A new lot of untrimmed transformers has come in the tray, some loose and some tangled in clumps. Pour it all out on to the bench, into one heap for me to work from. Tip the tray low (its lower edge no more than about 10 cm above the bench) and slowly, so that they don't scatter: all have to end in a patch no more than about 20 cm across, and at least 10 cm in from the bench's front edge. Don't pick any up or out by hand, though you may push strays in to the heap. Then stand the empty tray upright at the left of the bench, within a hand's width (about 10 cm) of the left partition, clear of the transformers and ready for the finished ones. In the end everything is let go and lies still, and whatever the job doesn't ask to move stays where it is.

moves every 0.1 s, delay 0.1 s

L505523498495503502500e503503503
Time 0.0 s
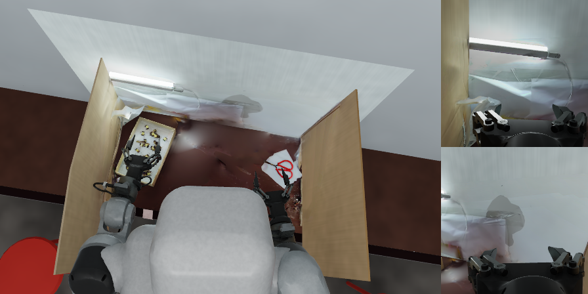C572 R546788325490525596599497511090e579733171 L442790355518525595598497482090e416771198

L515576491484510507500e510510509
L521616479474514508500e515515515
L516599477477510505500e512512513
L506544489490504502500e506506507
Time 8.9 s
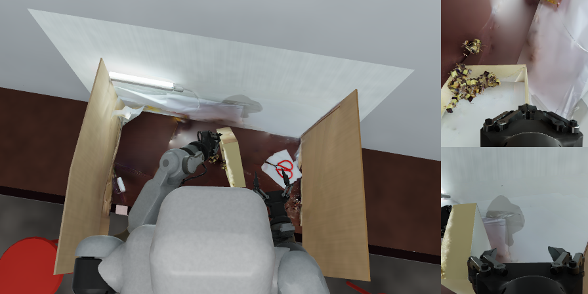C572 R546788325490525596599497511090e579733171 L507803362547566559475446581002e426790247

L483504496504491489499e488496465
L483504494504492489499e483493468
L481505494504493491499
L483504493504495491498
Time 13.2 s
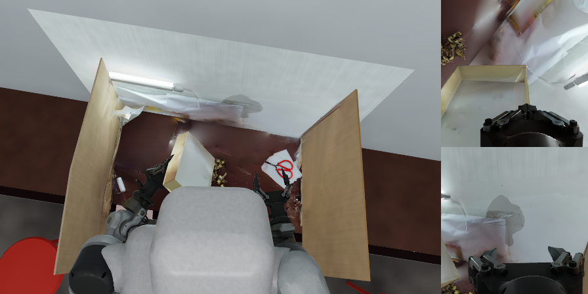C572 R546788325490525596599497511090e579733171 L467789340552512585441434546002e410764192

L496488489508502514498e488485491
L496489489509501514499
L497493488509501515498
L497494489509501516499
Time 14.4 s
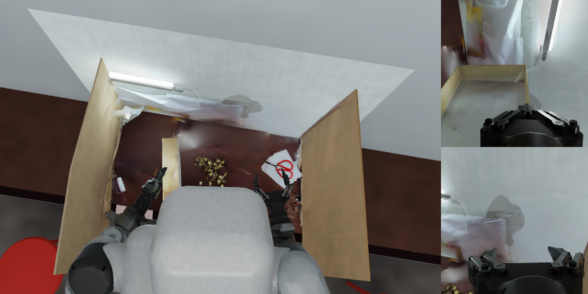C572 R546788325490525596599497511090e579733171 L462784327548511587504401511002e405749181

L496502495509500516498
L497503495509500516499
L498504496509501516499
L498506496508501517499
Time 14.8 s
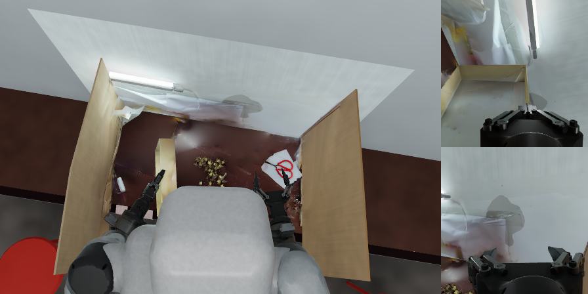C572 R546788325490525596599497511090e579733171 L460784325546509588530405494002e404746180

L497507498507501517499
L498508499507501516499
L498510501508500517499
L499512503507500517498
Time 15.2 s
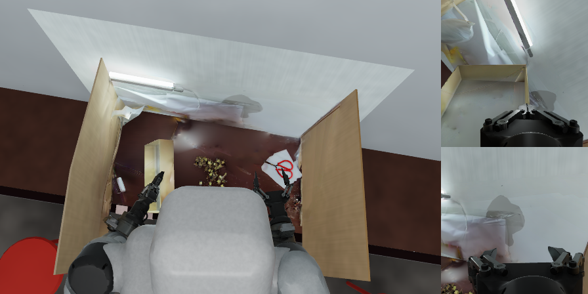C572 R546788325490525596599497511090e579733171 L459787325545510589551415484002e403745180

L498514505506500517499
L498516507506500517499
L498520510506500518499
L498522512505500518499
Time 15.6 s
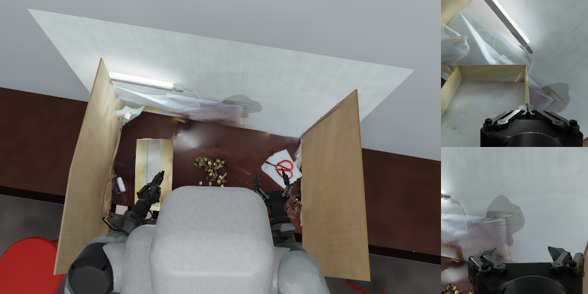C572 R546788325490525596599497511090e579733171 L458795328541512590573437475002e403750183

L497525515504499517499e508519510
L497527516503499517498e509521512
L497530517501499517499
L497531518500500517499
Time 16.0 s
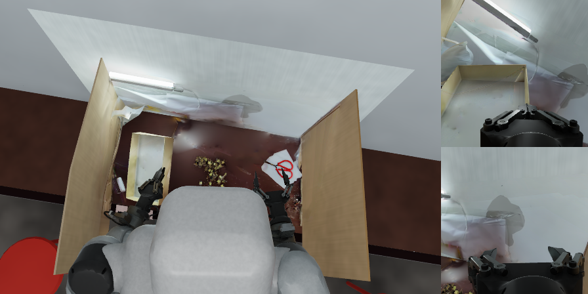C572 R546788325490525596599497511090e579733171 L456806334536518591587459474002e405757187

L499519511500500509499
L499520511498500508499
L498528514496500512499
L499520512498500509499
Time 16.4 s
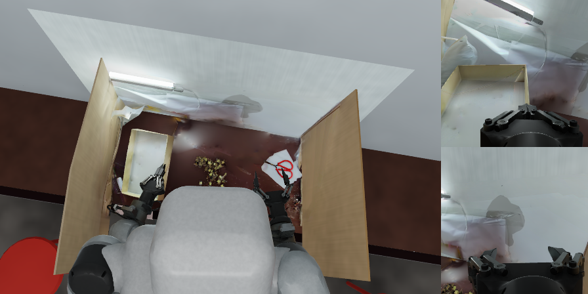C572 R546788325490525596599497511090e579733171 L455815339533525591592472474002e406762192

L500521510497500508499
L499530512494499511499
L500520510496500508498
L501518508496500506499
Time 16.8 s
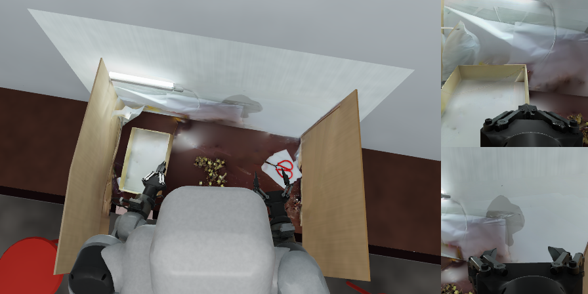C572 R546788325490525596599497511090e579733171 L454824343528535590596484476002e407767198

L499524508494500508499
L500522508495500507499
L501517506496500506498
L501516503496500505499
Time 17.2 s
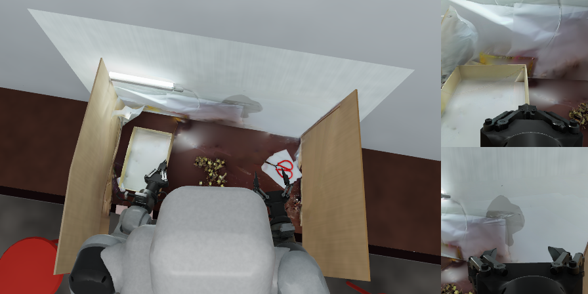C572 R546788325490525596599497511090e579733171 L453833346523543587597493477002e408771202

L501512503496501504498
L500510502497500503499
L500508503498500503499
L501507501
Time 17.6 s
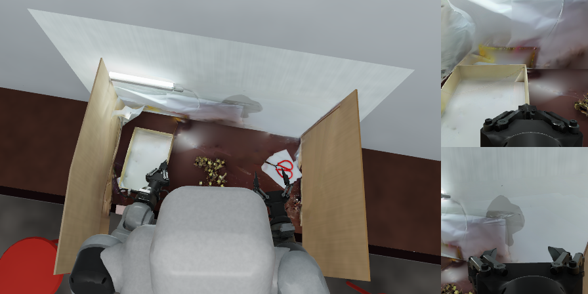C572 R546788325490525596599497511090e579733171 L453837347521549585597497478002e408773205

L501505502499500501498
L501507501498500502499
L501508501497500503499
L501507501
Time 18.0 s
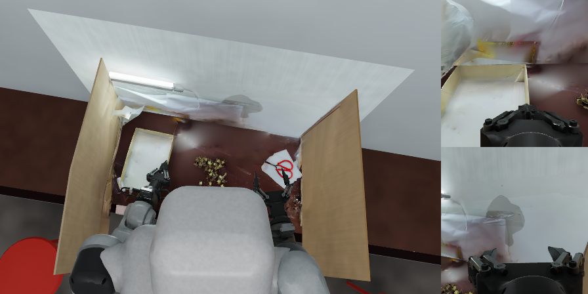C572 R546788325490525596599497511090e579733171 L453840348519552583598499478002e409774207

L501503501e495501504
L501502500e495500503
L501502499
L501502499
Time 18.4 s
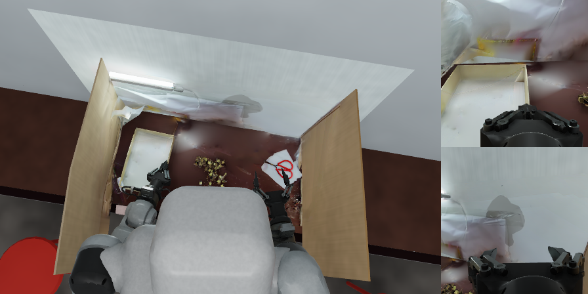C572 R546788325490525596599497511090e579733171 L453841348519553583598500478002e408775208

L501502499
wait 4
L500501500500501500520
L500501500500501500520
L499500500500500500515
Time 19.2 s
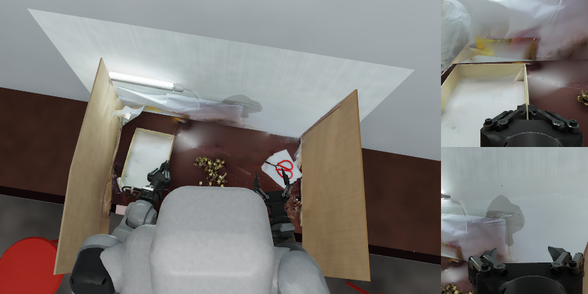C572 R546788325490525596599497511090e579733171 L453842348519553583597500477011e408775208

L500497501
L500497501
L500498501
hold
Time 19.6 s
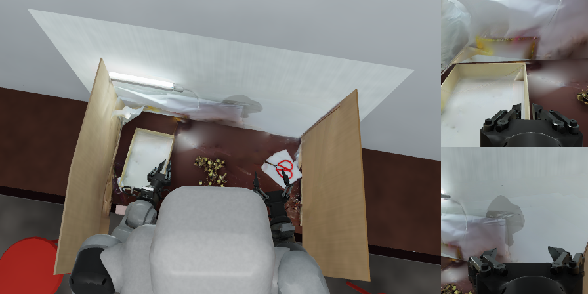C572 R546788325490525596599497511090e579733171 L453842348519553583597500477020e408775208

L499495499500500500505
L499491496500500500505
L498480490501500500519
L498473486501500500517
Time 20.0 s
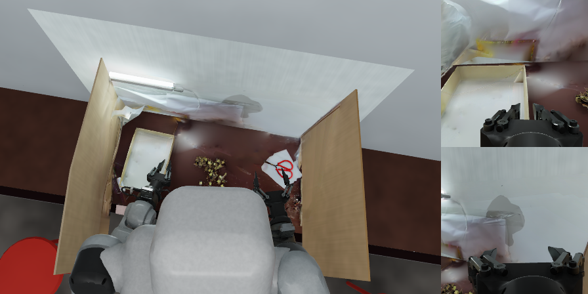C572 R546788325490525596599497511090e579733171 L453839346519553583597500477027e407773206

L502463481505500499534
L505457478508500499526
L507461477508500499534
L508464481509500498522
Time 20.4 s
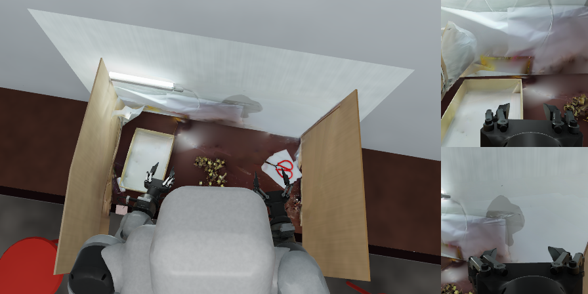C572 R546788325490525596599497511090e579733171 L454822337520545587597500478069e404765196

L506476486507500499520
L505486490504500499510
L503493495502500499505
L501498498
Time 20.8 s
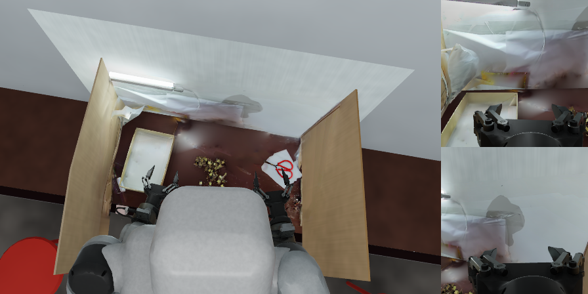C572 R546788325490525596599497511090e579733171 L456815333521538590598499478088e404759190

hold
hold
L499503503499500501500
L497507505497500501500
L494517511494500501482
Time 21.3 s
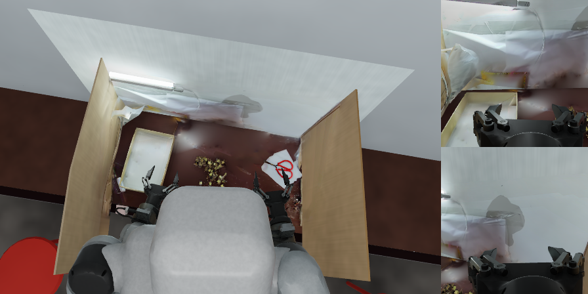C572 R546788325490525596599497511090e579733171 L456816334521539590598500478088e404760191

L491525515492500502482
L489529518492500502468
L491531519492500502477
L493522513495500502486
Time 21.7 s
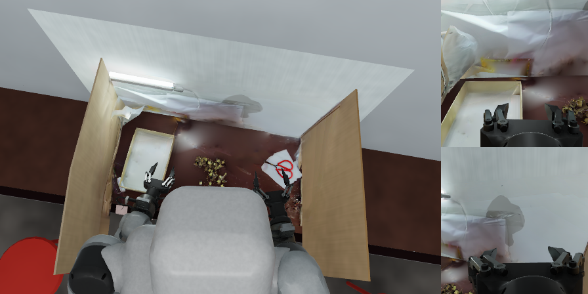C572 R546788325490525596599497511090e579733171 L453825340520549585597500477059e404766198

L497520512498500500479
L500528512497500500482
L500528513498500500481
L502525511499500500490
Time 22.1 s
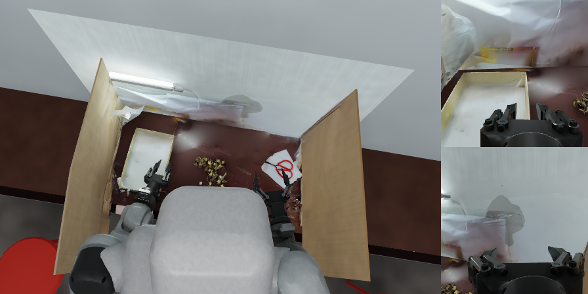C572 R546788325490525596599497511090e579733171 L452836346519553583597500477032e406772205

L501518507499500500494
L501512504
L501506502500500500473
L501503500500500500473
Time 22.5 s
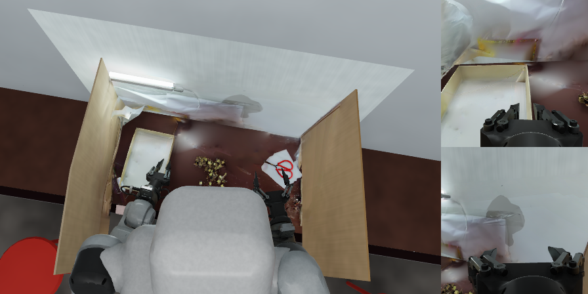C572 R546788325490525596599497511090e579733171 L452840348519553583597500478021e407774208

L501501500500500500485
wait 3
L500497500
L501493500
L503488504
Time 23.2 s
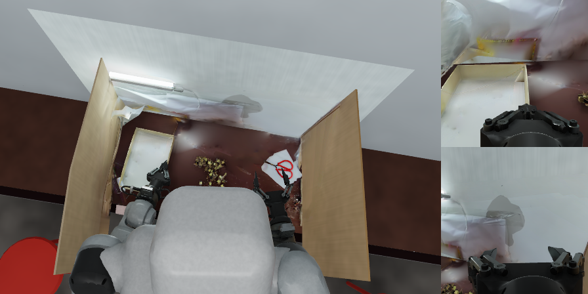C572 R546788325490525596599497511090e579733171 L453840348519553582597500478002e408775208

L505484509
L506489515
L506496516
L504501513500499500499
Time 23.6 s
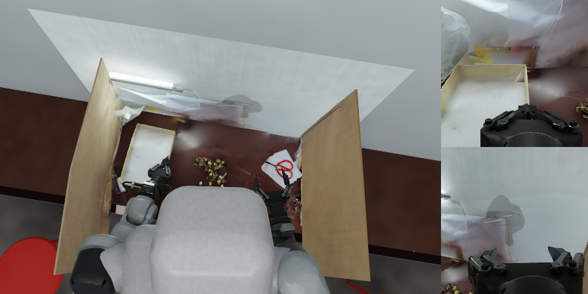C572 R546788325490525596599497511090e579733171 L455836352519553583597500478002e409777211

L502502507
L502503504
L500507503
L501507503e495501506
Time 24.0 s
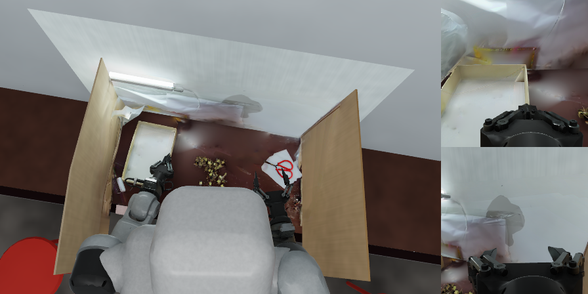C572 R546788325490525596599497511090e579733171 L456838354518553583598500478002e410778213

L501506503e494501506
L501504502
L500504501
L500504501
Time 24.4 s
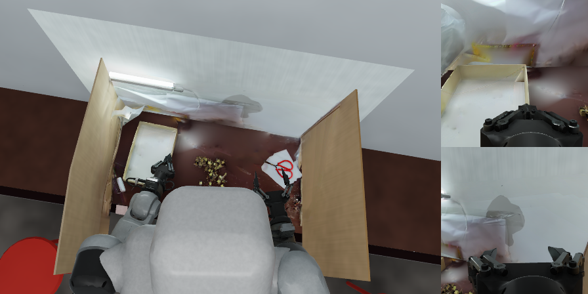C572 R546788325490525596599497511090e579733171 L456840355518553583598500478002e409779215

L500503501
L500502500
L500502499
L500502499
L500502499
L500502499
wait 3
L499501499500500500520
L499501499500500500520
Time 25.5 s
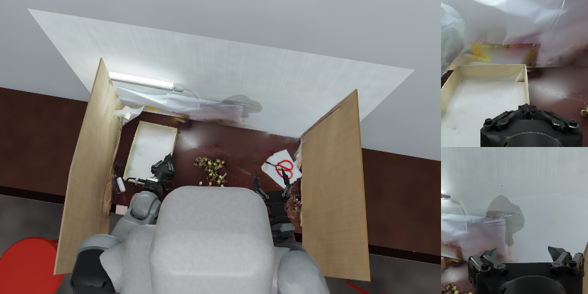C572 R546788325490525596599497511090e579733171 L456841355518553583598500479005e409779215

L500500500500500500515
L501497501
L500498501
L500498501
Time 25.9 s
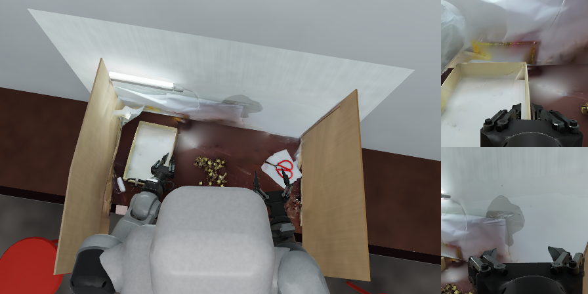C572 R546788325490525596599497511090e579733171 L456842355518553583598500479020e409779214

L500498501
L500494499500500500505
L499490496500500500505
L498481490501500500519
L498474486502499500517
L502464481505499499534
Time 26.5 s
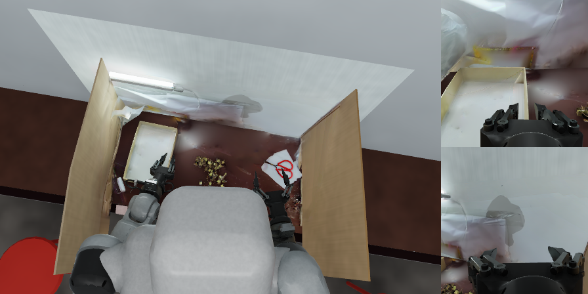C572 R546788325490525596599497511090e579733171 L456835352518552583598500479038e407776210

L504458478507500498526
L506460478509500498534
L507463481510500499522
L507476485506500499520
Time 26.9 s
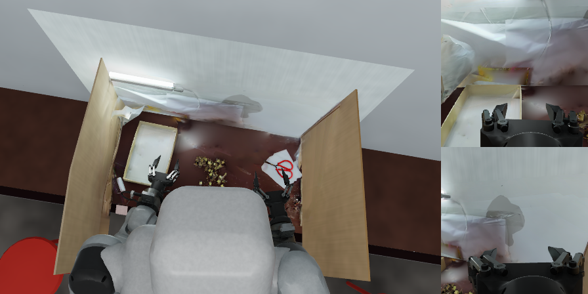C572 R546788325490525596599497511090e579733171 L458820344519542589598500479074e406769201

L505485490504500499510
L502493496502500500505
L501499498
hold
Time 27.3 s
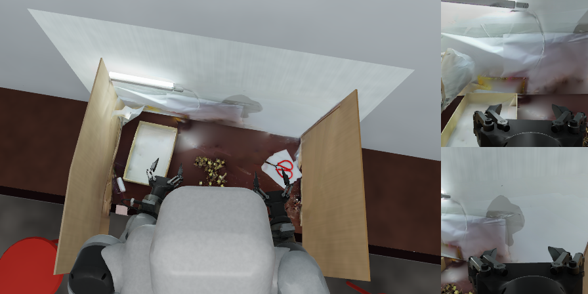C572 R546788325490525596599497511090e579733171 L459815341520538590598500479088e405766197

hold
hold
hold
hold
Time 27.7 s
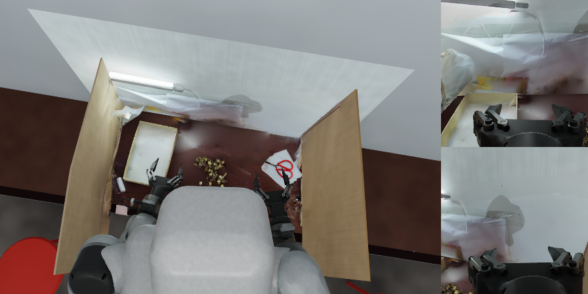C572 R546788325490525596599497511090e579733171 L459815341520538590598500479088e405766197

hold
hold
hold
hold
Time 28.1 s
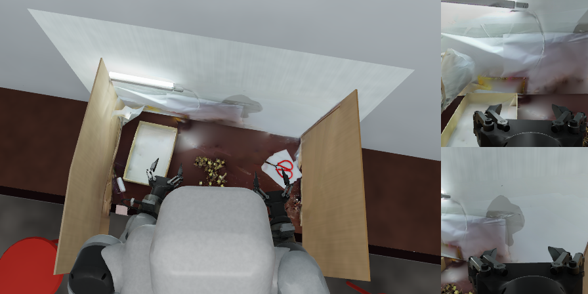C572 R546788325490525596599497511090e579733171 L459815341520538590598500479088e405766197

hold
hold
hold
hold
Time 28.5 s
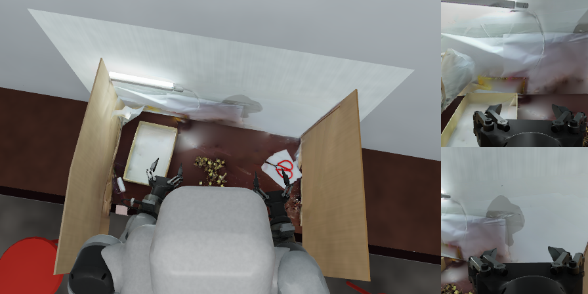C572 R546788325490525596599497511090e579733171 L459815341520538590598500479088e405766197

done
